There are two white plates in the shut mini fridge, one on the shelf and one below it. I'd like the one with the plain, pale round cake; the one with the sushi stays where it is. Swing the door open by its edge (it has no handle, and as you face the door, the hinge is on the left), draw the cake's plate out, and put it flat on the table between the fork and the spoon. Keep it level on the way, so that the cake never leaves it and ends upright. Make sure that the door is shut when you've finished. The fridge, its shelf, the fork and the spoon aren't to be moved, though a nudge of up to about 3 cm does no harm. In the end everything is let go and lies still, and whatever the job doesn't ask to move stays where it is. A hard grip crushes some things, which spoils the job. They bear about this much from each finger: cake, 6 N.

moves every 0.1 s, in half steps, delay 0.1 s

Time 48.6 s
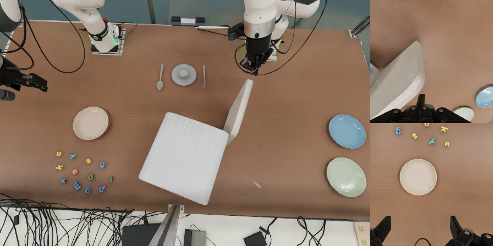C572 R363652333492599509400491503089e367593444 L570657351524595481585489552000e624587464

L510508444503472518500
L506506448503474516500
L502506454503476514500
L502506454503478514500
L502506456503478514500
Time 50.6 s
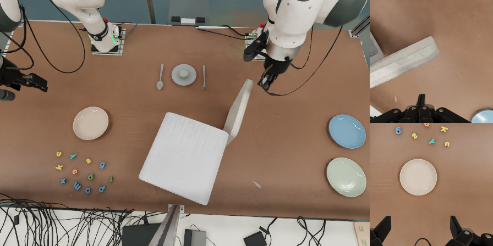C572 R363652333492599509400491503089e367593444 L577658337513598488570499571000e622588454

L498496504
L500496506
L500496506
L502498508
L504498506
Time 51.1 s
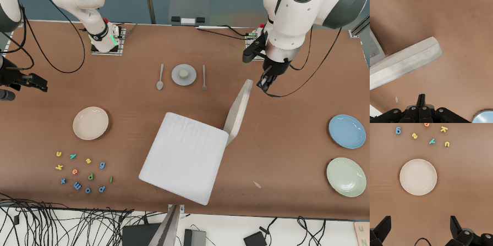C572 R363652333492599509400491503089e367593444 L576658336513598488570499571000e622588453

L504498506
L504498506
L504498506
L504498506
L504500506
L504502506
L504504506
L504504506
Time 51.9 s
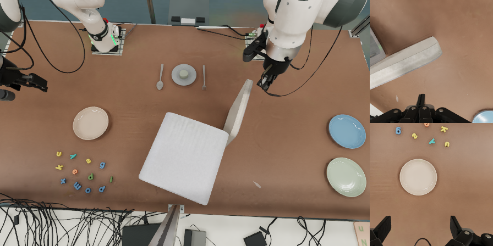C572 R363652333492599509400491503089e367593444 L576657337513598488570500571000e622588453

L504504506
L502502504
hold
hold
hold
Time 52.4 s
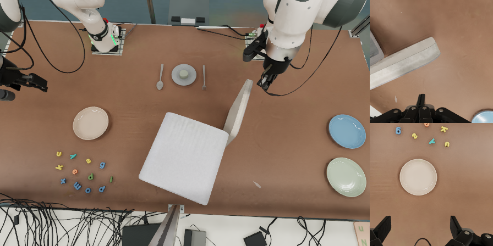C572 R363652333492599509400491503089e367593444 L576658337513598488570499571000e622588453

hold
L500530496502490504500
L500560494502480508500
L498562492502480508500
L493574486500474510500
L489580484500470512500
L475564487501464514500
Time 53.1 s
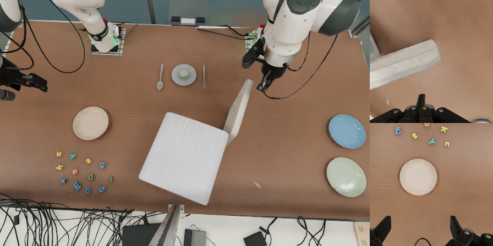C572 R363652333492599509400491503089e367593444 L577667339512599492560500580000e622588453

L466546491503462514500
L448524498503462514500
L432510505503462514500
L412504514502466512500
L401502518504468510500
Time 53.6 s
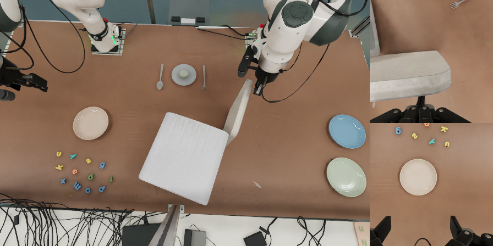C572 R363652333492599509400491503089e367593444 L571673342506600496539502592000e621588452

L401502516504472510500
L396502512506474510500
L392502506506474508500
L396502502508474508500
L392502494506474506500
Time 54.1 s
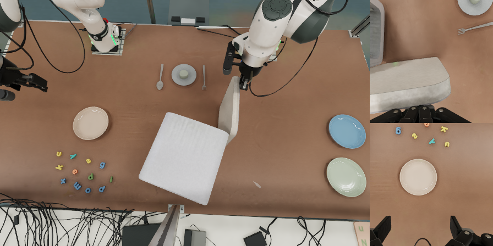C572 R363652333492599509400491503089e367593444 L555673348502600498522502597000e619589450

L387502487506474506500
L391504482504474504500
L389504475504474502500
L387504469504472502500
L394504462502474500500
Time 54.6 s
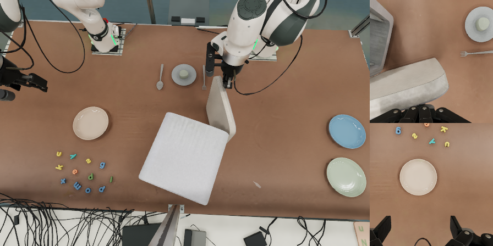C572 R363652333492599509400491503089e367593444 L538673350500600500506500600000e613592443

L396504450502474500500
L398504442500474498500
L403504438500476498500
L403506430498474498500
L403506422498474498500
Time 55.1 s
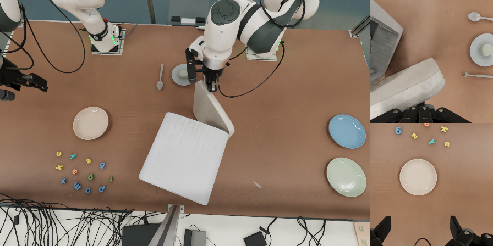C572 R363652333492599509400491503089e367593444 L521672345499600501489499599000e604598432

L409506422498474500500
L417508417492476506500
L427510417487478513500
L437510419481478517500
L443506418477478519500
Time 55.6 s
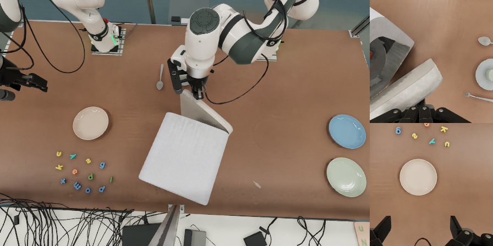C572 R363652333492599509400491503089e367593444 L507673336494600497475501597000e597606423

L459504436481484513500
L468506439483486513500
L472508443485488513500
L474510441485488513500
L482514451486490509500
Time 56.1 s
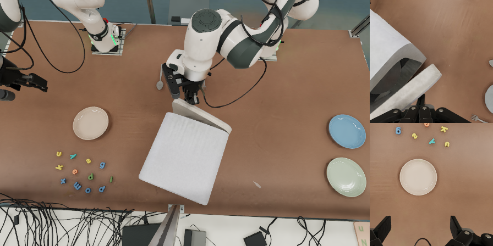C572 R363652333492599509400491503089e367593444 L501671329485598487466507594000e596607422

L484514457488490506500
L486514459490492506500
L486514459488492506500
L484514459488492506500
L484514459488492506500
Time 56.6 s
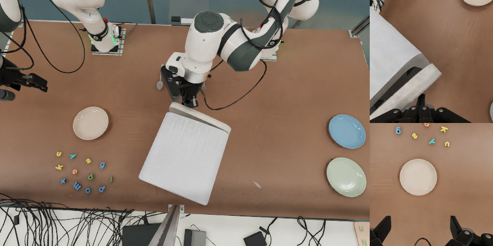C572 R363652333492599509400491503089e367593444 L499671325481597483462509592000e596607422

L486514459490492506500
L489514464490494504500
L493514468492494502500
L495514472494496500500
L497514474494496500500
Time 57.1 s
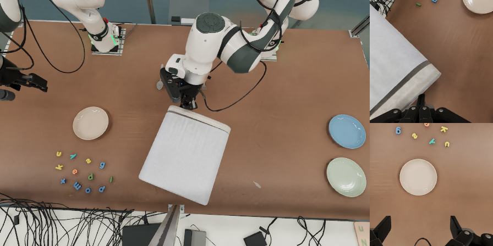C572 R363652333492599509400491503089e367593444 L497671323479596480459509591000e596607421

L497514474494498498500
L497514474494498498500
L495514478
L493508484
L494502488
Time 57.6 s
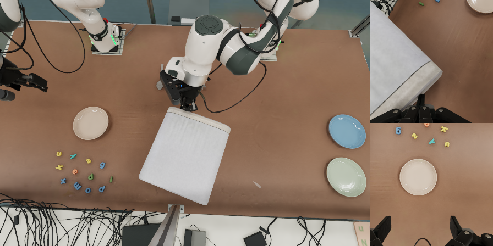C572 R363652333492599509400491503089e367593444 L497673321480596479458511590000e595608421

L496498488
L496496488
L496496488
L496496488
L496496488
L496496488
L496496488
L496496488
L496496488
L507490516498500502540
L518482543498500502540
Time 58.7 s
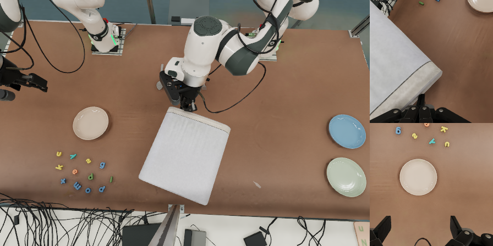C572 R363652333492599509400491503089e367593444 L497673321480596478458512590000e596607422

L527476569498500502540
L532476561498500502540
L545444576500500500540
L552420594502500500540
L552388598504500500537
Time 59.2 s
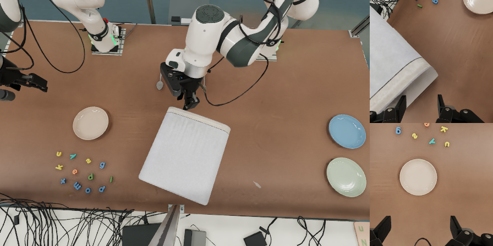C572 R363652333492599509400491503089e367593444 L498667328478594475458514590064e599602427

L550368602506500498525
L544402586508500498512
L531446567510500500500
L520488547510500500500
L512512538512500500500
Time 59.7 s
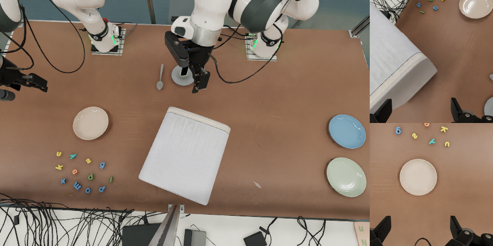C572 R363652333492599509400491503089e367593444 L503648336479594472458517589088e604596436

L511518536512500500500
L509514536512500500500
L509506530510502500500
L509498522
L509494514
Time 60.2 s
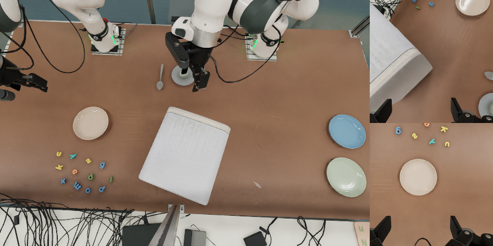C572 R363652333492599509400491503089e367593444 L503652339479595477457512590088e605596436

L508492510
L506496506
L504498502
hold
L500502496
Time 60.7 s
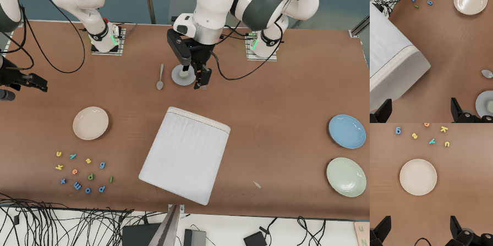C572 R363652333492599509400491503089e367593444 L505650341480595478458512590088e606595437

L498502496
L496502496
L496500496
L496500496
L496500496
L496500496
L496500496
L496500496
L496500496
L496500496
L496500496
L496500496
L496500496
L496500496
L496498496
L496498498
hold
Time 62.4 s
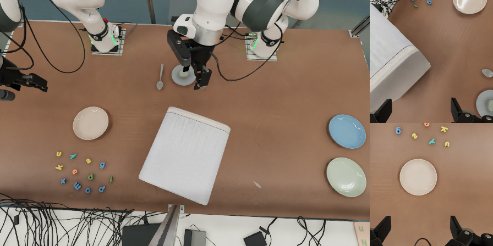C572 R363652333492599509400491503089e367593444 L505651340480595478458512590088e606595437

done
